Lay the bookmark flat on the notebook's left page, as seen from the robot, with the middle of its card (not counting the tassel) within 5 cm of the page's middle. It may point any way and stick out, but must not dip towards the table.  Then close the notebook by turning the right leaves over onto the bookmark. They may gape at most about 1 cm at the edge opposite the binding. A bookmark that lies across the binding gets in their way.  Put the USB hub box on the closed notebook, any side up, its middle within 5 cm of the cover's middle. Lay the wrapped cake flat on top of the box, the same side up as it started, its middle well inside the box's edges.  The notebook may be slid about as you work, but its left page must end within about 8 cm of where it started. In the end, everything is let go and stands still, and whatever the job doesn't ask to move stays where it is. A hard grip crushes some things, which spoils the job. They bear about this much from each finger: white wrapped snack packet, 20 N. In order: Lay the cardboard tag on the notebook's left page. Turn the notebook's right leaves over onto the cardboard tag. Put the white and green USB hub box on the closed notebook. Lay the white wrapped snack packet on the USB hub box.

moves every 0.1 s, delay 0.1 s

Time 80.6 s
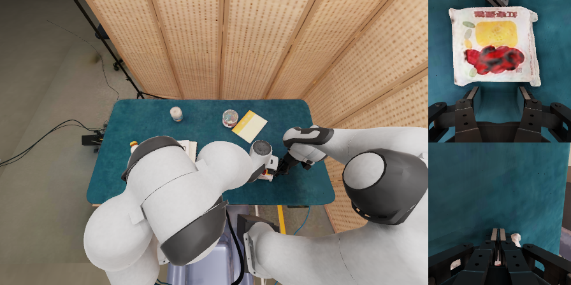C568 R585708284462579451478441422001e580560251 L558710292519598494471500404045e478567255

R485477502 L509475497
R485463502 L509461497
R484450501 L509448495
R484454499 L508452494
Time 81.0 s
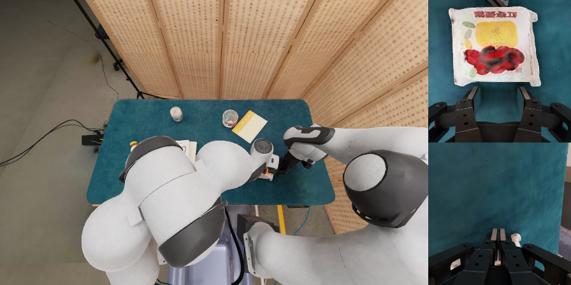C568 R585704285462579452478442422001e578558249 L558706293518598494471499404045e476565254

R483464498 L507462492
R482477496 L506475491
R480487493 L504486489
R480492492498502502499 L503491488
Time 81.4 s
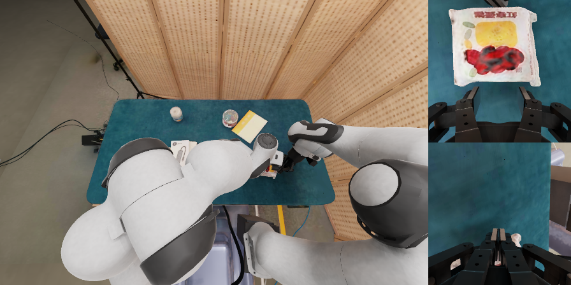C568 R586697286463580453478443421001e576555245 L559698294519598494472500404045e473562252

R480492492498502502499 L503491487
R480492493498502502499 L504491488
R481492493498502502499 L504490488
R481492493498502502499 L504490488
R481492493498502502499 L504490488
R481492493498502502499 L505490488
R481492493498502502499 L505490488
R476489494498502502499 L500488490
R472486495498502502499 L495485491
R460482498498502502499 L484481493
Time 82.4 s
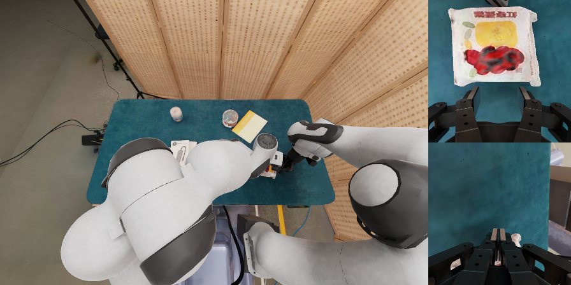C568 R585697286463580452478443421001e576555245 L558699294518598494472500404045e473561252

R450477500499503502499 L474476495
R440475502499503502499 L464473497
R434474502 L457472498
R438476499 L462474495499502497500
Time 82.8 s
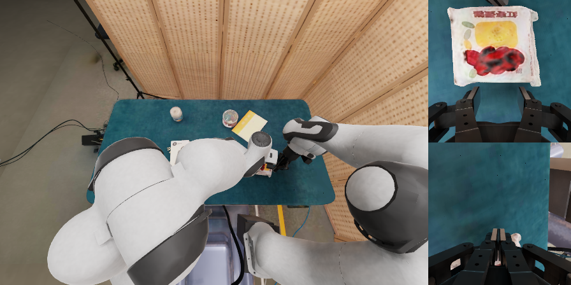C568 R575695289462579452478442421001e573554245 L548697297517598495473500404045e468558251

R438480497 L462478493498501497500
R439483496 L462481491498501496500
R442485496 L466484490498501496500
R441487497 L464486492498501496500
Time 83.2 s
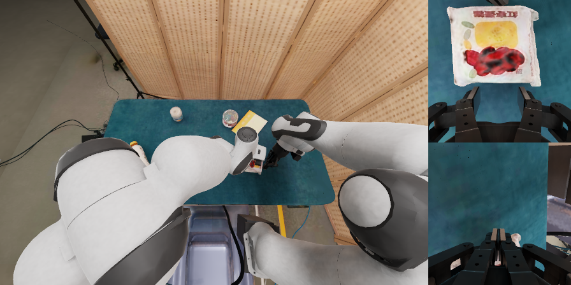C568 R562692291462579452479442422001e568552244 L535694300516599494472499404045e461554249

R439489498 L462486493499501496500
R443490499 L465487493499501496500
R441490500 L464487494500500496500
R441491500 L463487494500500495500
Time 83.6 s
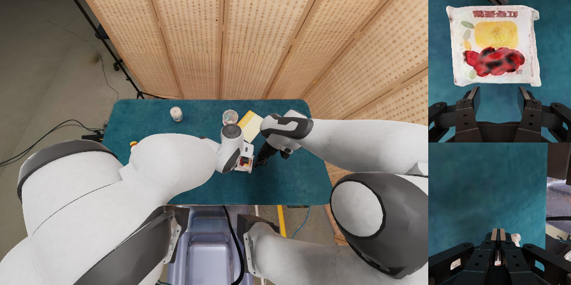C568 R548692293462578451479441422001e565552245 L521694302516599493472498404045e456551247

R445491500 L467488494500500495500
R443492501 L465488495500501496500
R442492502 L464488495501501496500
R445493502 L467488495501500496500
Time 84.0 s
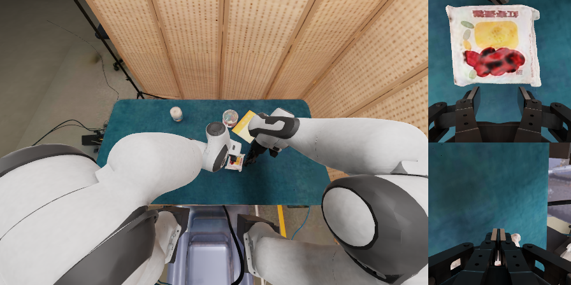C568 R535691295462579451479441422001e561552245 L508694304516598493471498404045e451549246

R443493503 L465488496501500496500
R442494505 L463488498500500496500
R444494506 L465488498500500496500
R443495507 L464488499500500497500
